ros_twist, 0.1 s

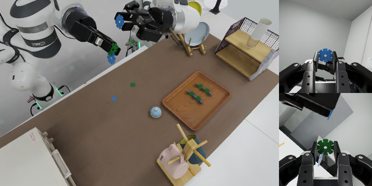R 564 -204 636, 100 6 5, 0 -68 74, 32. L 551 -151 683, 1 -91 41, -96 10 25, 32. Camera 877 -376 957, -42 36 -83, 65 76 -1

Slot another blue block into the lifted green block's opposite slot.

right_twist: {linear: {x: 0.000, y: 0.000, z: 0.000}, angular: {x: 0.00, y: 0.00, z: 0.00}}
right_gripper: {position: 0.000}
left_twist: {linear: {x: 0.004, y: -0.028, z: 0.000}, angular: {x: 0.03, y: 0.03, z: 0.00}}
left_gripper: {position: 0.000}
